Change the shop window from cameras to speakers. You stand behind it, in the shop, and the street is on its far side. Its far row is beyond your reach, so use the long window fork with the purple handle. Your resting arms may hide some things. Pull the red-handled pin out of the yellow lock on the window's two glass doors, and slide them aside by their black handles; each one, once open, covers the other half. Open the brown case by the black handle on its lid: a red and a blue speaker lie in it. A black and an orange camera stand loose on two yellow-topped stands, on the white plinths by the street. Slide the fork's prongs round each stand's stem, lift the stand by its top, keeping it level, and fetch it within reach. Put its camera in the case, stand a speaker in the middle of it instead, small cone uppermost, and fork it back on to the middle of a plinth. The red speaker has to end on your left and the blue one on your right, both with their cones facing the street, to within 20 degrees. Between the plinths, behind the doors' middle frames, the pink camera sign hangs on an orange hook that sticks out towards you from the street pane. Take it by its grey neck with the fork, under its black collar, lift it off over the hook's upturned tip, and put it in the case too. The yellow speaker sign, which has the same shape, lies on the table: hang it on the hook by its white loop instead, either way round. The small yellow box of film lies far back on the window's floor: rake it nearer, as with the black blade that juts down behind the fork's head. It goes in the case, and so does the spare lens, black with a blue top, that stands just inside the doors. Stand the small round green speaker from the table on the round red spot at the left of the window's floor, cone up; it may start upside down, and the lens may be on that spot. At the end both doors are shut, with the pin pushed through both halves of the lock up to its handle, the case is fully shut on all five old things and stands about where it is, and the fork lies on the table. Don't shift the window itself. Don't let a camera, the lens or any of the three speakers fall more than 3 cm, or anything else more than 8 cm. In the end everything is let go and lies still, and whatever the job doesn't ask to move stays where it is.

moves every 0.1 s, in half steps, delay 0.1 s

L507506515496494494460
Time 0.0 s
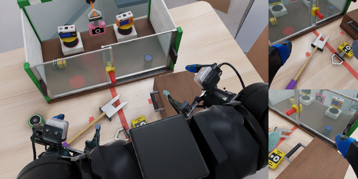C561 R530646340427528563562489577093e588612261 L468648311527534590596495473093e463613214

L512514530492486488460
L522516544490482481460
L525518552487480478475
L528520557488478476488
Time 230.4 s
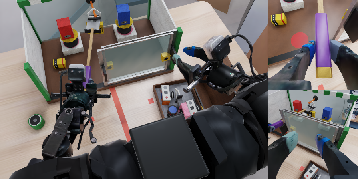C561 R530627349431521569571500570031e600575304 L464666351500551586600501500020e451629255

L503504499
hold
hold
hold
hold
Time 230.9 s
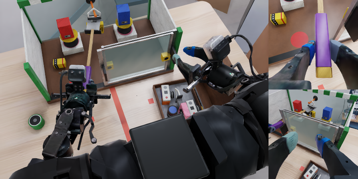C561 R530627349431521569571500570031e600575304 L464667351500552586600501499020e452629255

hold
hold
hold
hold
L500500478
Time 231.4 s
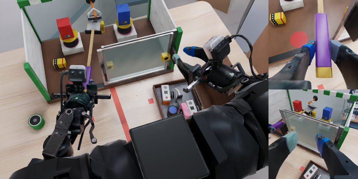C561 R530627349431521569571500570031e600575304 L465667351500552586600501499020e451629254

L500500455
L500502442
L498500442
L496496449
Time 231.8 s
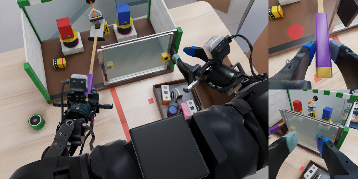C561 R530627349431521569571500570031e600575304 L467667343502552585600500497020e450627248

L493494455
L488490459504494501490
L484488462506490502490
L478478462509484504490
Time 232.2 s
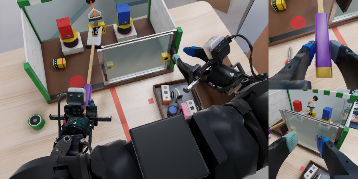C561 R530627349431521569571500570031e600575304 L466667333500551586600500500020e449624239

L470470461511478504490
L459468478511474504490
L452472497512472502490
L446482512510472502490e534518496
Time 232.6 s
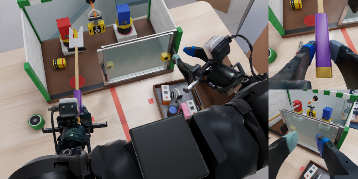C561 R530627349431521569571500570031e600575304 L459662327486545588599502515020e450622233

L447492521507472498490e540526507
L457510518501476498490
L468518518496484499490
L475516522496490499490
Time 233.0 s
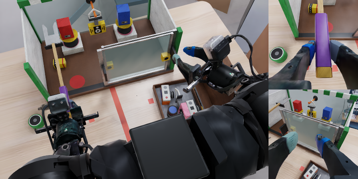C561 R530627349431521569571500570031e600575304 L451663330472543586595500531020e456626234

L481518523496492499490
L485524522494494500490e524520526
L490530522492496499490e526520527
L490528522493496497490
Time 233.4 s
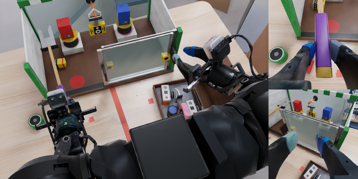C561 R530627349431521569571500570031e600575304 L449668334468547582593501536020e459629239

L489526524493496497490
L493524525494498498490
L496522522494498498490
L496518518
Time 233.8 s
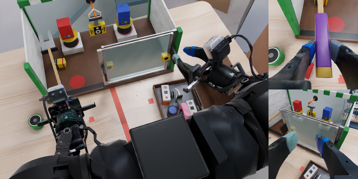C561 R530627349431521569571500570031e600575304 L446673338466551579592501539020e461631245

L498510512
L498506510498500499490
L500506513e514506514
L500508513498500499490e516506514
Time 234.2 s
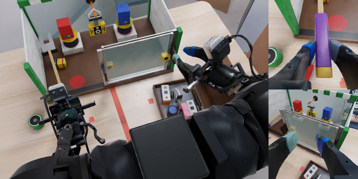C561 R530627349431521569571500570031e600575304 L447676340466553578592501539020e462632248

L496510509
L491508512497498501490
L490504509
L495498507
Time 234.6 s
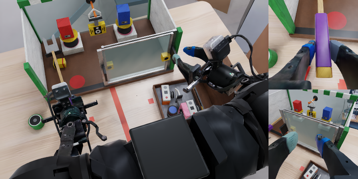C561 R530627349431521569571500570031e600575304 L447679342467555576592501539020e464633250

L496496505
L496496505
L496496505
L497496503
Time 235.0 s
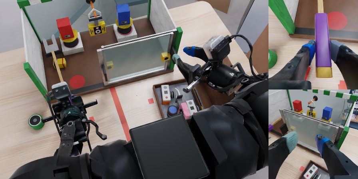C561 R530627349431521569571500570031e600575304 L447679342467555576592501539020e464633250

L497494503
L497496503
L497496501
hold
hold
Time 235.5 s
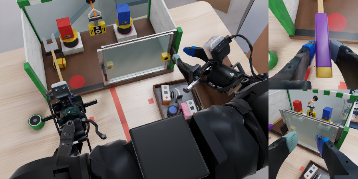C561 R530627349431521569571500570031e600575304 L447678342467555577592501539020e464633251

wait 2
L501514503
L501528503
L501534503
L500534500
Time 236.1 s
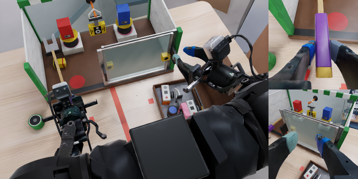C561 R530627349431521569571500570031e600575304 L447681343466554577592502539020e464634252

L505520491
L510508480
L514502473
L516504470
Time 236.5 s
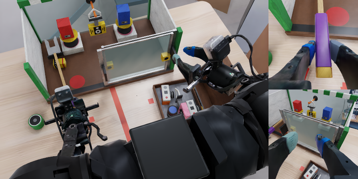C561 R530627349431521569571500570031e600575304 L448684342467554577592501538020e466634251

L515502465
L517502459
L521504450
L525504445
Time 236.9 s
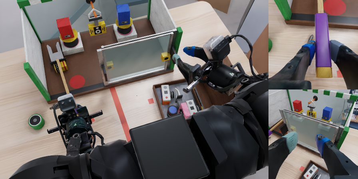C561 R530627349431521569571500570031e600575304 L452684335467554577592500539020e467633245

L525502443
L525502445
L515502465
L514502469
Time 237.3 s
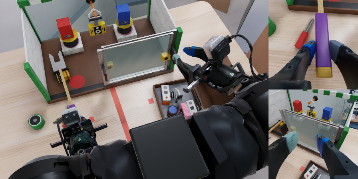C561 R530627349431521569571500570031e600575304 L455684325467555577592500539020e469631236

L514500467e519492473
L517502466e521490472
L509504476
L511500483
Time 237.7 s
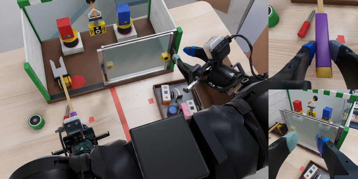C561 R530627349431521569571500570031e600575304 L457684319466555577592501539020e471629232

L508500484
L509502482
L508502484
L508502484
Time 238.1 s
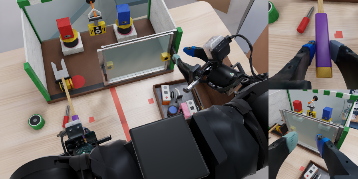C561 R530627349431521569571500570031e600575304 L459684316467554577592501539020e472628230

L509502482
L507502486
L505502493
Le512500496
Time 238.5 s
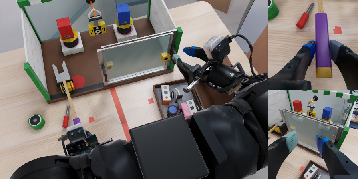C561 R530627349431521569571500570031e600575304 L460684314467555577592500539020e473628228

Le511500498
L502502494
L502502494
L503502497
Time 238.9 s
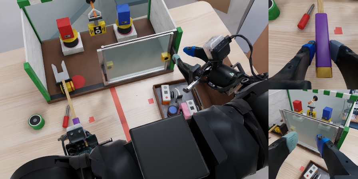C561 R530627349431521569571500570031e600575304 L460684314467554577592501539020e474627228

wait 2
L499486504
L497470507
L495456507
L492456499501504503490
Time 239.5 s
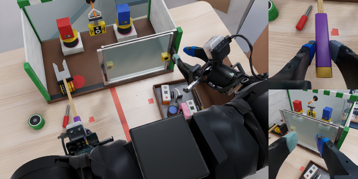C561 R530627349431521569571500570031e600575304 L461681315468555577592499539020e473626226

L485464482502512501490
L479470471502520501490
L473486452501528503490
L472492445501534503490e452444458
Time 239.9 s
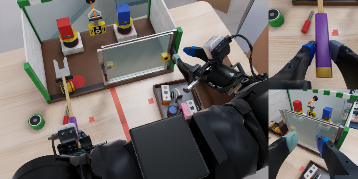C561 R530627349431521569571500570031e600575304 L458675310476555580596499529020e467621221

L469504435499536502490
L467510434499536502490
L468520432497536501490
L469524435497536501490
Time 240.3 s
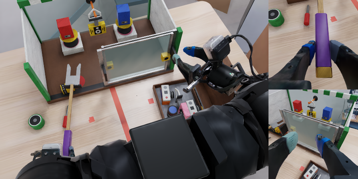C561 R530627349431521569571500570031e600575304 L453675298499553585600499502020e456610215

L473526441497536501490
L475526446499536504490
L485522465499530502490
L492520482497526501490
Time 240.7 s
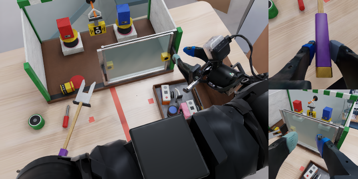C561 R530627349431521569571500570031e600575304 L449680287520554582597500477020e448606217

L501516498502526501490
L502518505504528501490
L505524515504526500490
L505528521504524500490
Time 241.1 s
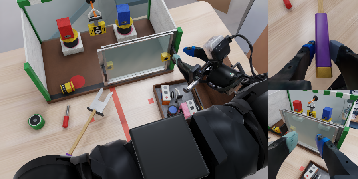C561 R530627349431521569571500570031e600575304 L450683286536553577590501457020e445609222

L500516517503512499490
L498518510503504499490
L500522506
L500524506501502498490
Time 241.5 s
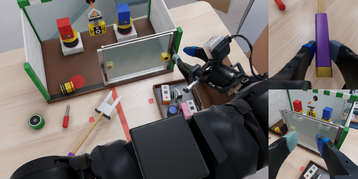C561 R530627349431521569571500570031e600575304 L451688288543552574586502449020e445613227

L498516506
L498512506
L499512504e496506516
L499514504e496508518
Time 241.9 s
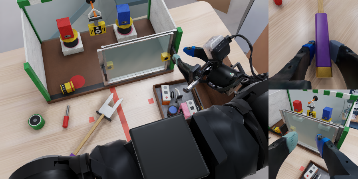C561 R530627349431521569571500570031e600575304 L451691288544552573585501448020e445617230

L499514504
L494512504
L499506504
L498502506
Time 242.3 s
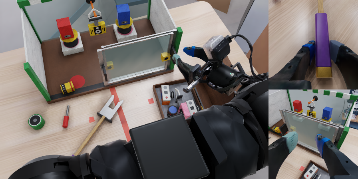C561 R530627349431521569571500570031e600575304 L451694288545552573585500448020e445618233

L499500504
hold
hold
hold
L497502501499500502518
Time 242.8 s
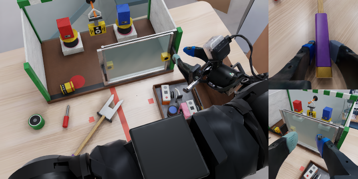C561 R530627349431521569571500570031e600575304 L451694288545551573585500448020e445618233

L499502502499500502518
L499500502500500500513
hold
hold
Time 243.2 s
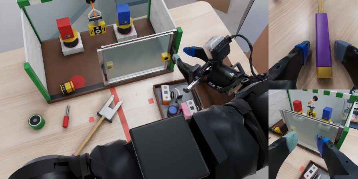C561 R530627349431521569571500570031e600575304 L450694288544552573585501448037e445618233

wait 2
L493480489
L487460478
L487462478
L491470490497498501500
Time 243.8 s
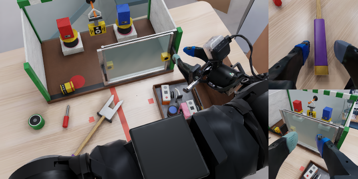C561 R530627349431521569571500570031e600575304 L450689287545551573585500448037e444615230

L495472507499492502500
L500476513498490499500
L496476535496484500500
L495476554496476500500
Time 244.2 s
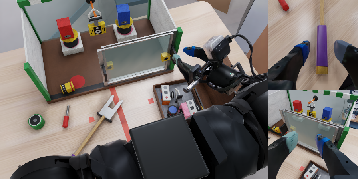C561 R530627349431521569571500570031e600575304 L449684289540552575589499454037e442610226

L498476568498474499524
L497484570497474501524e507512505
L501490560497478501513e505514508
L500488564498478499500
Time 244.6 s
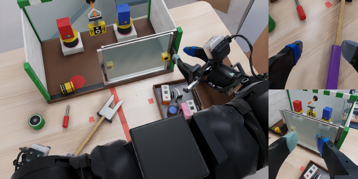C561 R530627349431521569571500570031e600575304 L447681301524556579596499471060e443611226

L500494568496476499500
L500490564500478500500
L497488565500478500500
L497494570496474500500
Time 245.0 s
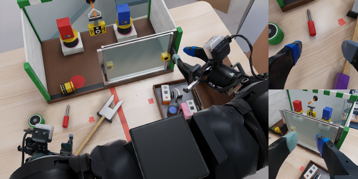C561 R530627349431521569571500570031e600575304 L446680313511558581599499487061e446617229

L498490563498478499500
L502490563499478497500
L496496567496474500500
L501494565498478499500
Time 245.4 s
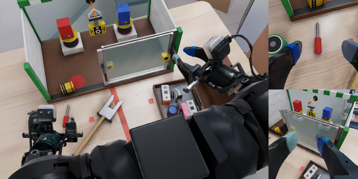C561 R530627349431521569571500570031e600575304 L445679326496560580600499505061e451624236

L498496563497478501500
L493500566495474502500
L498496561496476499500
L496500552498480499500
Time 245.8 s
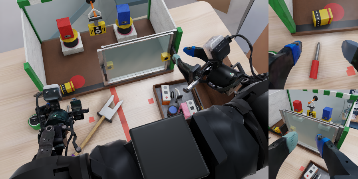C561 R530627349431521569571500570031e600575304 L445678340483561577597499523061e456630247

L495506543497484501500
L496508535496488500500
L496506528496490500500
L495504519497492501500
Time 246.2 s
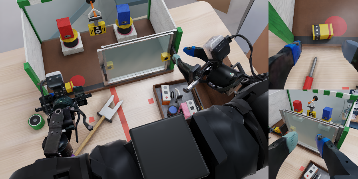C561 R530627349431521569571500570031e600575304 L444678348475562574594499533061e459632257

L499508515498494499500
L496510511
L496510511497496501500
L495508513
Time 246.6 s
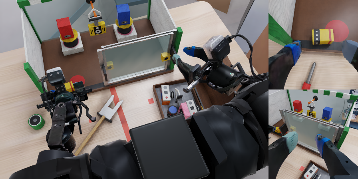C561 R530627349431521569571500570031e600575304 L443680351472563572593500537061e461632261

L498508512500496500500
L496506511
L498504506
hold
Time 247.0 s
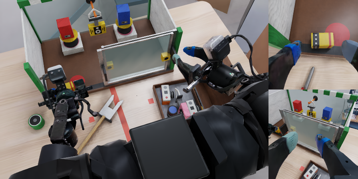C561 R530627349431521569571500570031e600575304 L443681354470563571592500539061e462632264

hold
hold
L498514506
L500524513
L500528511
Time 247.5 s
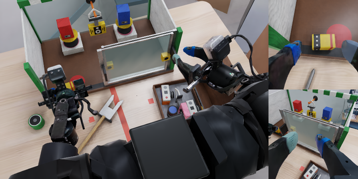C561 R530627349431521569571500570031e600575304 L442682355469563571592500540061e462632266

L501520509
L500516506
L499514508
L500516506
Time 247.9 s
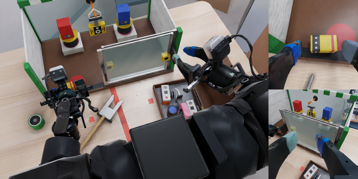C561 R530627349431521569571500570031e600575304 L442686356469563571592500540061e463631270

L498514506
L498514506
L499510504
L501506503
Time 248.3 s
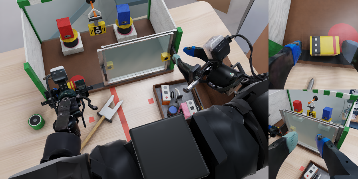C561 R530627349431521569571500570031e600575304 L442688358469563571592501539061e464631273

hold
L502500501498500499468
L500500500498500499468
L500500500499500497481
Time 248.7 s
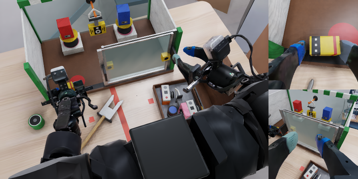C561 R530627349431521569571500570031e600575304 L442689358469564571592501539045e464631273

L500500500500500500489
L500500500500500500489
L500500500500500500489
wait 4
L501480498
L501458498
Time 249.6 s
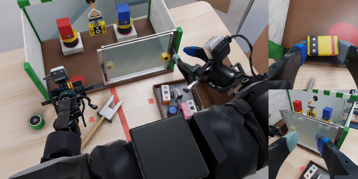C561 R530627349431521569571500570031e600575304 L442688358470564570592500539042e464631273

L516454497502508501490
L525470486500514500490
L551484478500526500490
L565490475500534500490
